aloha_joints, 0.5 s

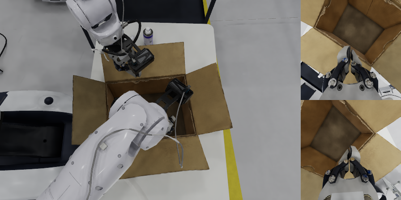R joints -9 -71 30 -74 -40 1 74, 539 -60 216, 30 21 -93, 69 -72 6, 0. L joints 1 -40 -9 -108 25 5 -54, 444 100 237, 37 -37 -85, -79 -61 -8, 0. Camera 482 -195 813, 1 33 -94, 100 -4 0
[0.021, -0.698, -0.151, -1.894, 0.440, 0.084, -0.935, 0.00, -0.154, -1.243, 0.525, -1.296, -0.696, 0.010, 1.297, 0.00]

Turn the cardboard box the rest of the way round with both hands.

[0.056, -0.826, -0.122, -1.919, 0.475, 0.317, -1.113, 0.00, -0.031, -1.353, 0.380, -1.041, -0.717, -0.187, 1.202, 0.00]
